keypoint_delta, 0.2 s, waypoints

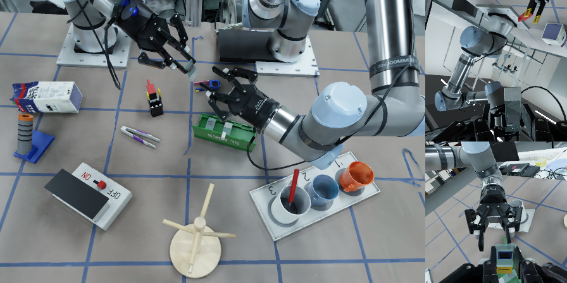R -23 452 466, 78 51 -37, -59 39 -71, 25. L 33 484 457, -80 -2 60, -57 36 -74, 44. Camera 772, 7 86 51, 100 -8 0

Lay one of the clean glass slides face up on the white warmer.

R480510431469535485494520528 L500500500502499503497502497
